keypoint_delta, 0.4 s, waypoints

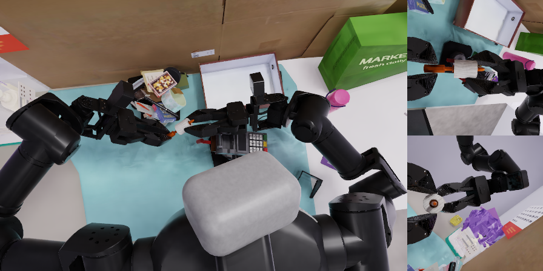R -44 815 160, -99 3 -14, -9 60 80, 32. L -104 836 133, 75 66 -7, 26 -40 -88, 14. Camera 1116, 0 99 16, 100 0 0

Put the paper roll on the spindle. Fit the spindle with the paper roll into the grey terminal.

R500501499501493490498509512 L501499500496504511504493488
